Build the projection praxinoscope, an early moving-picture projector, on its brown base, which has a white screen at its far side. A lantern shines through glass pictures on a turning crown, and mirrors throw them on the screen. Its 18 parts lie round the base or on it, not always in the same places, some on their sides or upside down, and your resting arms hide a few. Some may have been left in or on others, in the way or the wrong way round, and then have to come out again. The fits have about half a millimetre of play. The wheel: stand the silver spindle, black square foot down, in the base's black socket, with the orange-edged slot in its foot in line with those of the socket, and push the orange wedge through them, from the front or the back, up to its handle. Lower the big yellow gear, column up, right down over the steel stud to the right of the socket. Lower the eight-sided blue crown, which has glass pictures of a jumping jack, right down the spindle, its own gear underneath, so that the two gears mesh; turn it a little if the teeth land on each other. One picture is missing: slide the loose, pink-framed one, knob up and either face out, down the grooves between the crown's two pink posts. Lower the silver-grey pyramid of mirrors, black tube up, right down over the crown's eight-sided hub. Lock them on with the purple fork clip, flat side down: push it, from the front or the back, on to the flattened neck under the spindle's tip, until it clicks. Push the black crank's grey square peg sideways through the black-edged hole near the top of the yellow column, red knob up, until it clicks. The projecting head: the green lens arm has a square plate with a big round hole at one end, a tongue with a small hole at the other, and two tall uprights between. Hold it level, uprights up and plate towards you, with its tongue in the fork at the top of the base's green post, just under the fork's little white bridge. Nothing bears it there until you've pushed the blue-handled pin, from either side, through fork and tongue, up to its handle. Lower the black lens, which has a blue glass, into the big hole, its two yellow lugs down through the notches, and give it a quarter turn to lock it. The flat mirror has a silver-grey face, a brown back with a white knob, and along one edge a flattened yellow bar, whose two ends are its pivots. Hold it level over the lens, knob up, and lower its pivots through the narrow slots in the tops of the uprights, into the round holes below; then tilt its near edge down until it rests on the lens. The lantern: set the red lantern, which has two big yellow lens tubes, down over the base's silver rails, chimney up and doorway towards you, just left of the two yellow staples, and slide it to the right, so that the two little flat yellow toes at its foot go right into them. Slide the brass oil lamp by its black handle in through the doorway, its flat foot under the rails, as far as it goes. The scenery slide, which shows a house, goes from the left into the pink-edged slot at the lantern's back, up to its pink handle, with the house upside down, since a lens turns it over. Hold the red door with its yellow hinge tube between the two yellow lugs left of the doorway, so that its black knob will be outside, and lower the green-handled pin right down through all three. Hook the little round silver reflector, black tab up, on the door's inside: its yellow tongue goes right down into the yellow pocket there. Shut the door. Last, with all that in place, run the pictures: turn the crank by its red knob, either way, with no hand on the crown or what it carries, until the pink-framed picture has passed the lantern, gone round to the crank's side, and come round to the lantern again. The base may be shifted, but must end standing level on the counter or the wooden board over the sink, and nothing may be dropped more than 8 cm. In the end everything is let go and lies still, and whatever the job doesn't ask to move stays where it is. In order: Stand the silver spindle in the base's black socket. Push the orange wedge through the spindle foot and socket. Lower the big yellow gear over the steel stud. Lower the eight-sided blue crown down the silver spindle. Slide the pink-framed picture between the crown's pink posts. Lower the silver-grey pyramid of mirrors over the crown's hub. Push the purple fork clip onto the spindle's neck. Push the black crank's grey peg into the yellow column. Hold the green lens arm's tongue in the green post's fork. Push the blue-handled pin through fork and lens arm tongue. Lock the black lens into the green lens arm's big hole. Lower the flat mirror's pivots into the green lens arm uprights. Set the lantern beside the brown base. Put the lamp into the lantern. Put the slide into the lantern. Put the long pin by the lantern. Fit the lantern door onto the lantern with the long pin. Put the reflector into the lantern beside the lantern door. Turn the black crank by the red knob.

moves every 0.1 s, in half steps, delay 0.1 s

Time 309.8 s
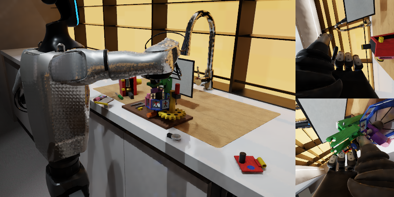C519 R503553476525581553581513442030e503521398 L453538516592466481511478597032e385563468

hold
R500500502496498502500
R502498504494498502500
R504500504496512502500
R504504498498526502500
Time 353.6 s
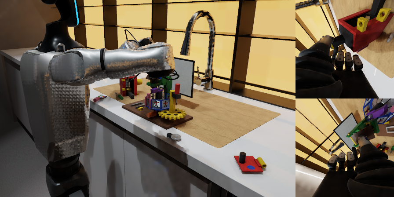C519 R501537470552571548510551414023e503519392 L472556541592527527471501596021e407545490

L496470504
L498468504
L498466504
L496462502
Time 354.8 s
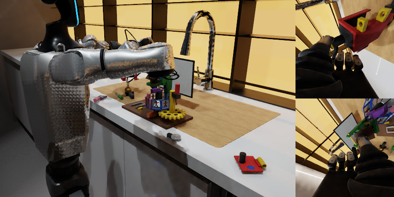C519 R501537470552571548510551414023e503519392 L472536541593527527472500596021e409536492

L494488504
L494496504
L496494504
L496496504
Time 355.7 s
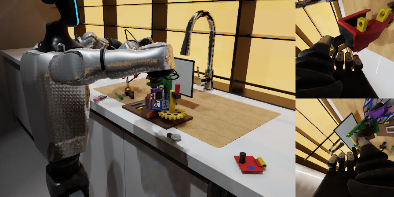C519 R501537470552571548510551414023e503519392 L471534541592527528471500596021e409535492

hold
L502484492500510494490
L503472482498522490490
L509468470497534484490
L515474463495540482490
L517484457497542484490
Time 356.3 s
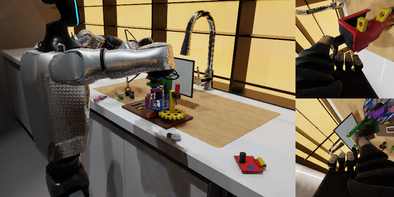C519 R501537470552571548510551414023e503519392 L471531539596522516483503598021e405534492

L518486451499544484490
L520494445499544484490
L522496443501544484490
L522502441504544488490
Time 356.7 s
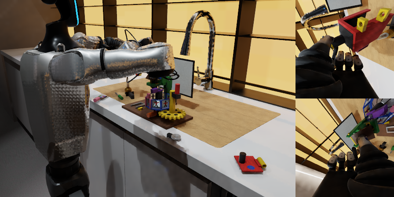C519 R501537470552571548510551414023e503519392 L473531531599514491508507599021e399534490

L522506441506544490490
L522510439508544492490
L522516439508542494490
L524522435510544496490
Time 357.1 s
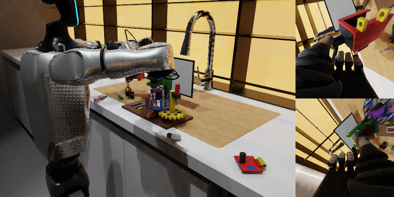C519 R501537470552571548510551414023e503519392 L477534520593509464536503593021e397537489

L524528435510544500490
L522534437510542506490
L518538441510540508490
L514540445510536510490
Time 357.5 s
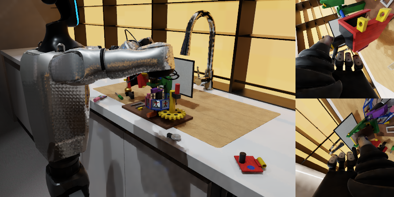C519 R501537470552571548510551414023e503519392 L481538511582512444556499583021e398540489

L510534452510532510490
L509528460508526510490
L505518474504516506490
L501518480502512504490
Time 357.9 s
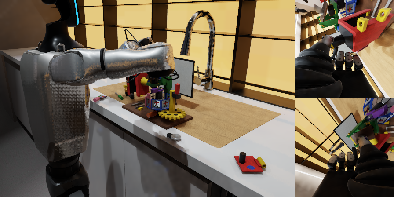C519 R501537470552571548510551414023e503519392 L483544503569521431571498571021e399542489

L499518480502510504490
L499518480502510504490
L499518482500510504490
L499514480500510504490
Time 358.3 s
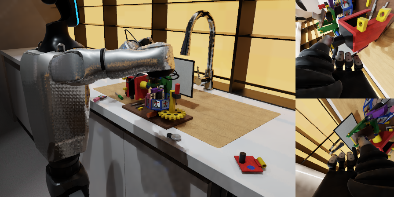C519 R501537470552571548510551414023e503519392 L483546501565524428574498567021e400542489

L499516482500510504490
L499516484500508504490
L500512486500508502490
L500508490
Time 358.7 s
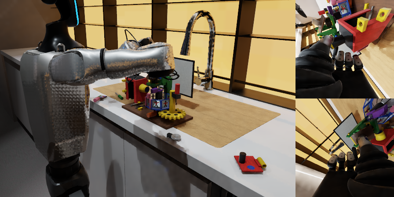C519 R501537470552571548510551414023e503519392 L483548499562526426577499564021e400542489

L500504494
L500504496
L500502496
L500502496
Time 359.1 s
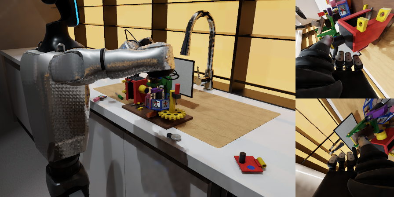C519 R501537470552571548510551414023e503519392 L483549498561526425578499563021e400543489

L500502496
hold
hold
hold
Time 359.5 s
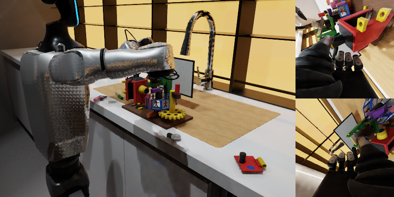C519 R501537470552571548510551414023e503519392 L483549498561526425578500563021e400543489

hold
L500500498
L498502498
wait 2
L500496502
hold
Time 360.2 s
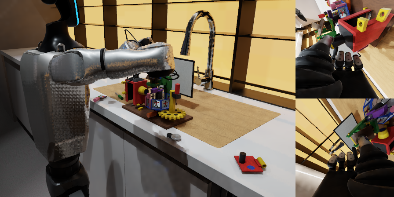C519 R501537470552571548510551414024e503519392 L483549497560526424578500562021e400543489

L500496504
L500496504502498502490
L500498504
hold
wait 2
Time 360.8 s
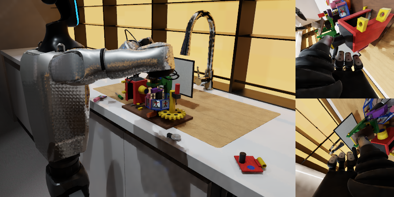C519 R501537470552571548510551414024e503519392 L483549498561527425578500563021e400543489

L502502500
L502504500
L500504500
L500506500
L500506500
L500508500
L500508498
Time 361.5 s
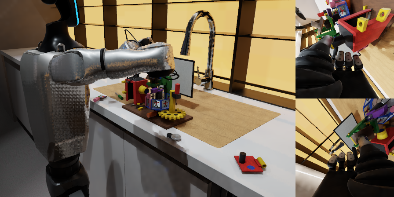C519 R501537470552571548510551414024e503519392 L483549498561527425577500563021e400543489

L500508498
L500508498
L500508498
L500510500
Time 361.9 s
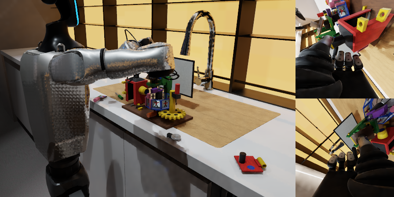C519 R501537470552571548510551414024e503519392 L483550498561527425578500563021e400543489

L500512500
L500514500
L498516498
L498518498
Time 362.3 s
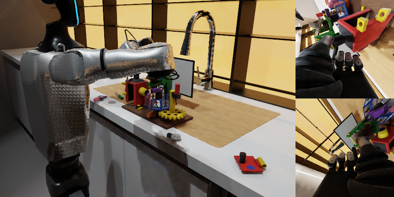C519 R501537470552571548510551414024e503519392 L483551498561527425577500563021e400544489

L500520498
L500518498
L500516500
L498516500
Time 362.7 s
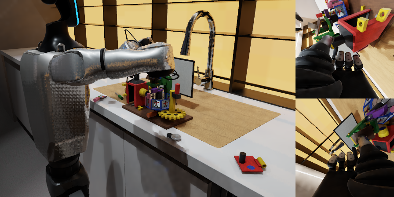C519 R501537470552571548510551414024e503519392 L484552498561526425578498563021e400545488

L500500500500500500490
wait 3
L500504500
L500504500
L498506498
L498506498
L498508498
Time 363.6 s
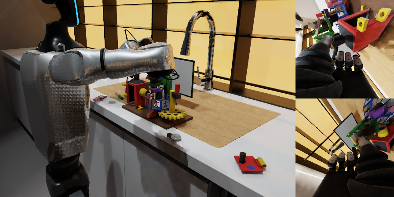C519 R501537470552571548510551414024e503519392 L484552498561526425578497563021e400545488

L498508498498500502490
L498510498
L498514498496500504490
L498516498496500504490
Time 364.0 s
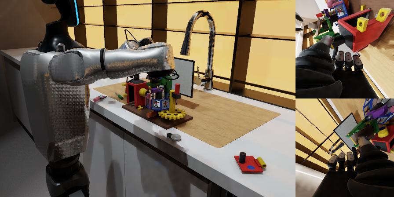C519 R501537470552571548510551414024e503519392 L483552498561525425578497563021e400545488

L498520498496502506490
L498520498496502506490
L498520498496500506490
L498520496496500506490
L498518496496500506490
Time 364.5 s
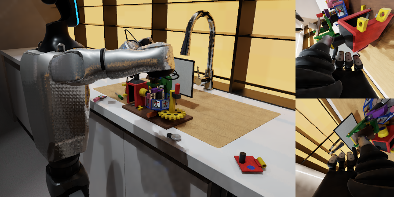C519 R501537470552571548510551414024e503519392 L484552498561525425578497563021e400545488

L498520498496500506490
L498520496496500506490
L498518498496500506490
L498518498496500506490
L498518496496500508490
L496516494494500512490
L496518494494502512490
L496520496496502510490
L496522496496502508490
L496524496496502506490
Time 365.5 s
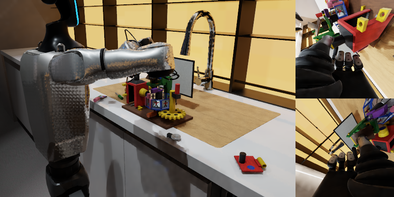C519 R501537470552571548510551414024e503519392 L484552498561526425578499563021e400545488

L496526496496502506490
L496528496496500508490
L496530496496500508490
L496534496496500508490
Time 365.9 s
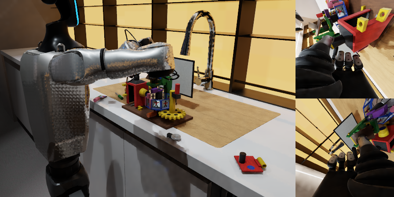C519 R501537470552571548510551414024e503519392 L484552498561525425578498563021e400545488

L496534496496500508490
L498532496496500510490
L496532498496500512490
L496534498496500512490
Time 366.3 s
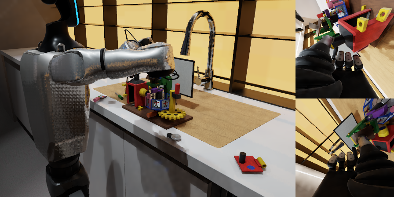C519 R501537470552571548510551414024e503519392 L484552497561524425578497562021e400546488

L496532498496500510490
L496532498496498510490
L496532498496498512490
L496532496496500512490
L496532496496500512490
L494530498496500514490
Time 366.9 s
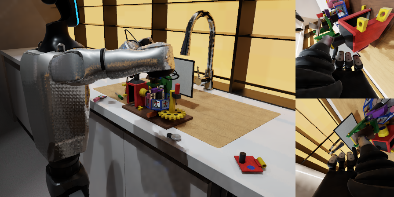C519 R501537470552571548510551414024e503519392 L484552497561524425578497563021e400546488

L494530498497500516490
L494532496495500516490
L494534496494500514490
L492536496496500514490
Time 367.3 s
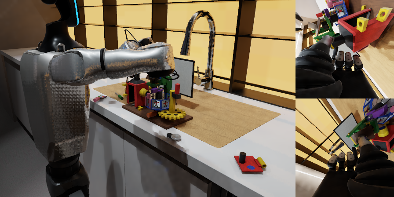C519 R501537470552571548510551414024e503519392 L484552497562525425578498563021e401546488

L492538496496502514490
L492540498496502514490
L490544498496502514490
L492542498496502514490
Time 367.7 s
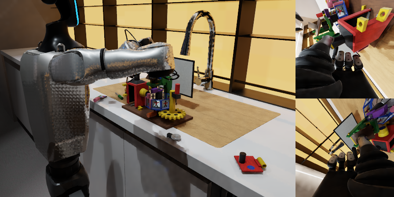C519 R501537470552571548510551414024e503519392 L484552497561525425578498563021e401546488

L492542498496500514490
L492542498494500514490
L492542498494500514490
L492542498495500516490
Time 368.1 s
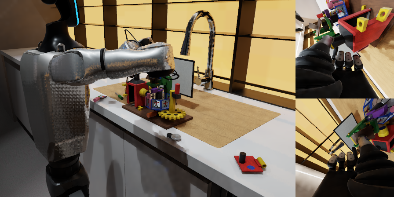C519 R501537470552571548510551414024e503519392 L484552497561525425578497562021e401546488

L492542498497498516490
L492542498497498516490
L492542498497500516490
L494532498496500514490
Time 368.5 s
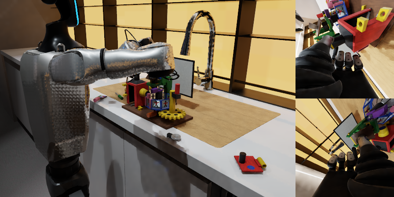C519 R501537470552571548510551414024e503519392 L484552497561525425578497562021e401546488

L496522498496500512490
L496522498496500512490
L496522498496500510490
L494522498496500510490
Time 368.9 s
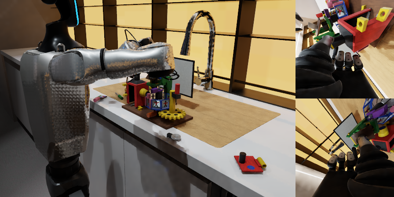C519 R501537470552571548510551414024e503519392 L484552497561525425578498563021e401546488

L494522496496500510490
L494524498496500510490
L494524498496502510490
L494524498496502510490
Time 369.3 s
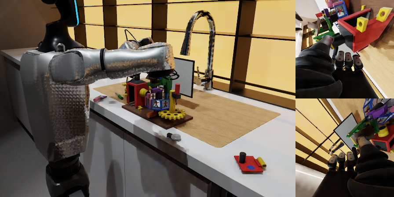C519 R501537470552571548510551414024e503519392 L484552498561526425578498563021e401546488

L494524498496502510490
L494524498496500510490
L494524496496500508490
L494524496496500510490
L492526496496502510490
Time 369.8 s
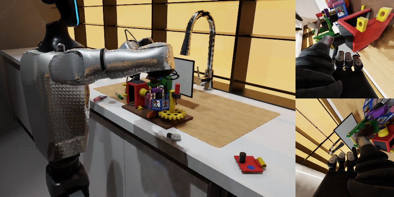C519 R501537470552571548510551414024e503519392 L484552498561525425578498563021e401546488

L492526496496502510490
L492528496496502510490
L492528496496502512490
L492530496496502512490
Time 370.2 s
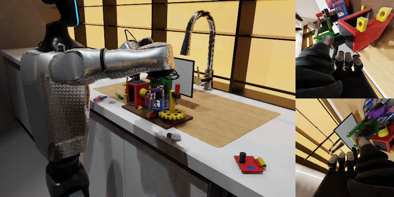C519 R501537470552571548510551414024e503519392 L484552498561525425578498563021e401546488

L490530496496502512490
L490532496496502512490
L490532496496502512490
L490534496496502512490
L492536496496502512490
L492538496496502514490
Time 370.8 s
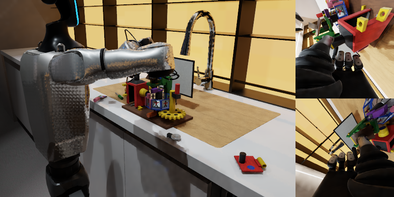C519 R501537470552571548510551414024e503519392 L484552497561525425578497563021e401546488

L492542496494500514490
L492546496494500514490
L492546496494500514490
L500500500500500500490
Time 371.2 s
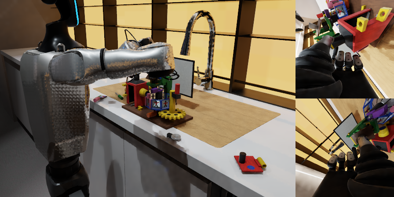C519 R501537470552571548510551414024e503519392 L484552497561524425578497562021e400546488

L500500500
L500506500
L498508498
L498502498
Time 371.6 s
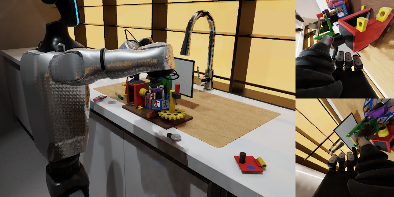C519 R501537470552571548510551414024e503519392 L484552497561525425578497563021e400546488

L498496498
L498496498
hold
hold
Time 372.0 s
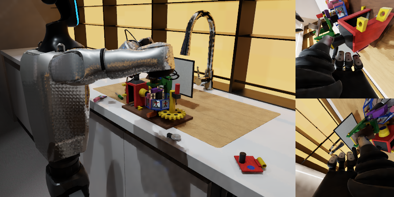C519 R501537470552571548510551414024e503519392 L484552497561525425578498563021e400546488

hold
L500498500
L500498500
L500498500
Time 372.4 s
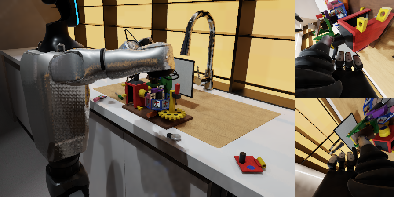C519 R501537470552571548510551414024e503519392 L483552497561526425578499563021e400546488

L500500500498500500490
L500502498
hold
L500504500500502502490
L500506500
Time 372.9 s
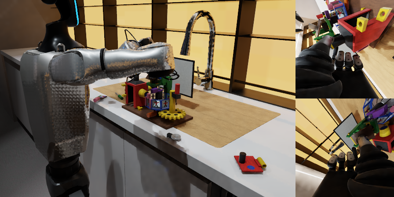C519 R501537470552571548510551414024e503519392 L483552497560525424578499562021e400546488

L500506500
L500504498
L500506498
L500508498
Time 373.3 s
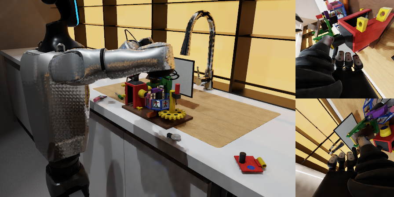C519 R501537470552571548510551414024e503519392 L483553497560526424578500562021e400546488

L500512498
L500516498
L500516498
L500514498
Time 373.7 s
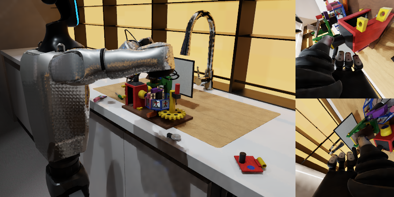C519 R501537470552571548510551414024e503519392 L483554497560525424579499562021e400547488

L500512500
L500512500
L498512500
L498512500
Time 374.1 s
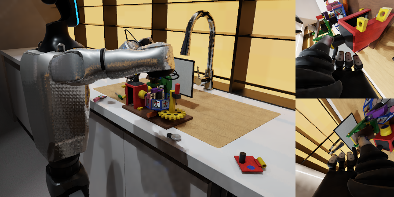C519 R501537470552571548510551414024e503519392 L483554497560525424579499562021e400547488

L500512500
L500512500
L500500500500500500490
hold
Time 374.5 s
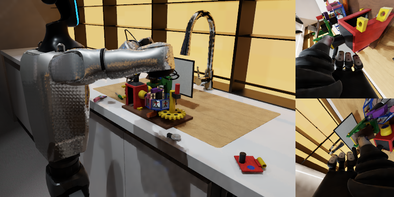C519 R501537470552571548510551414024e503519392 L483554497560525424579498561021e400547488

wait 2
L500502500
L502502498
hold
L504500498
L504500496
L504502496
L506500494
L506500492
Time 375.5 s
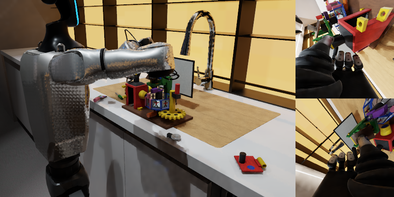C519 R501537470552571548510551414024e503519392 L484554497560525424579498562021e401547488

L508500490500500502490
L510500488
L510500488
L510500488500500502490
